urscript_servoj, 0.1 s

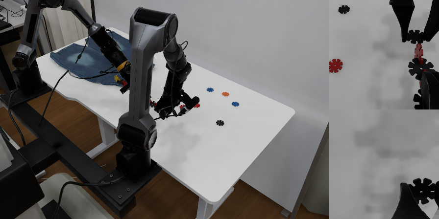R joints 14 103 -42 23 34 82, 242 -191 92, -6 21 -98, -100 -8 4, 31. L joints -47 118 -57 74 -27 -43, 238 -97 122, 6 -75 -66, -100 -9 1, 1. Camera -344 -717 794, 56 51 -66, 67 -74 0
servoj([0.2413, 1.7896, -0.7398, 0.3951, 0.5913, 1.4264]) # right
rq_move(177) # right
servoj([-0.8138, 2.0543, -0.9890, 1.2966, -0.4769, -0.7508]) # left
rq_move(251) # left

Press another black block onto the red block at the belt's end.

servoj([0.2372, 1.7741, -0.7472, 0.4050, 0.6028, 1.4196]) # right
rq_move(255) # right
servoj([-0.8142, 2.0543, -0.9890, 1.2986, -0.4755, -0.7508]) # left
rq_move(255) # left
